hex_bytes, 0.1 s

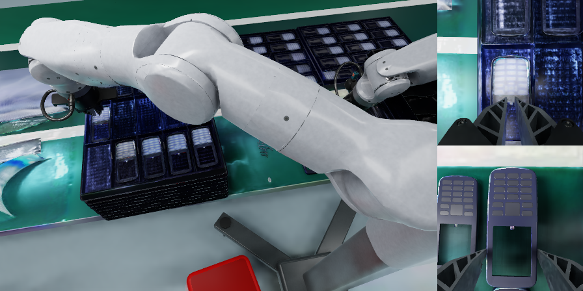R 388 725 592, -4 97 25, 99 0 17, 51. L -321 576 481, -12 96 24, 98 7 19, 8. Camera 762, -1 83 56, 100 1 0

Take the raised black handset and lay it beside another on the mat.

8008008008008008008F47FE7CF81082D7F5802E9A
